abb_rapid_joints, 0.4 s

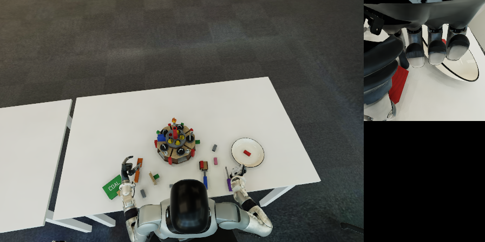R joints 15 -56 23 -19 -83 22 37, 231 -289 14, -5 -50 -86, -100 -3 8, 50, tips -15 -66 138, -16 -129 135, 2 -82 86, 16 -84 82, 28 -86 76. L joints 17 19 20 -4 -14 2 -10, 297 258 116, 71 -69 15, 70 71 -5, 48, tips 13 67 138, 11 129 135, 17 82 84, 30 83 78, 44 87 71. Camera -136 10 1121, 56 0 -83, -2 -100 -2
T_ROB_R: MoveAbsJ [14.9,-56.2,22.9,-19.0,-82.7,22.2,36.7], vmax, fine, tool0;
T_ROB_R: g_MoveTo 50.0;
T_ROB_R: Set_thumb [-15.5,-65.5,138.1];
T_ROB_R: Set_index [-16.4,-129.3,135.3];
T_ROB_R: Set_middle [1.6,-82.4,85.8];
T_ROB_R: Set_ring [15.6,-84.0,81.6];
T_ROB_R: Set_little [28.3,-86.4,75.8];
T_ROB_L: MoveAbsJ [16.9,18.7,19.8,-4.5,-14.2,2.0,-10.5], vmax, fine, tool0;
T_ROB_L: g_MoveTo 48.3;
T_ROB_L: Set_thumb [13.1,66.8,138.2];
T_ROB_L: Set_index [10.5,128.5,135.4];
T_ROB_L: Set_middle [17.0,81.7,84.4];
T_ROB_L: Set_ring [30.2,83.3,78.2];
T_ROB_L: Set_little [43.8,86.8,71.1];

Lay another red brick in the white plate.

T_ROB_R: MoveAbsJ [14.7,-56.0,23.3,-18.1,-82.6,22.0,36.3], vmax, fine, tool0;
T_ROB_R: g_MoveTo 9.5;
T_ROB_R: Set_thumb [-13.7,-71.5,136.9];
T_ROB_R: Set_index [-14.7,-122.8,135.1];
T_ROB_R: Set_middle [1.6,-82.4,85.9];
T_ROB_L: g_MoveTo 47.6;
T_ROB_L: Set_thumb [13.1,66.7,138.2];
T_ROB_L: Set_index [10.3,129.4,135.4];
T_ROB_L: Set_ring [30.1,83.3,78.2];
